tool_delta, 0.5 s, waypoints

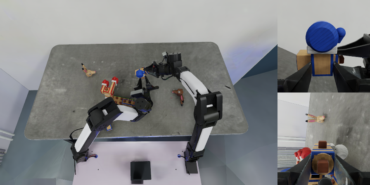R 47 722 539, -89 39 25, 43 90 12, 31. L 28 725 488, -7 -14 99, 89 -45 0, 31. Camera 918, 0 88 48, 100 0 0

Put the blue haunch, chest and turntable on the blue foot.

R503497499501501498469 L494500501499499503469
